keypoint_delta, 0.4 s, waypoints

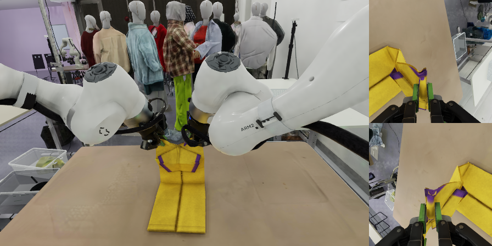R 12 347 613, -18 82 55, 31 57 -76, 12. L -98 350 616, 24 81 54, 37 -59 72, 12. Camera 567, -2 42 91, 100 6 0

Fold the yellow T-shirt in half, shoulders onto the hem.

R501551422506468530499461554 L495544433496475523505467545
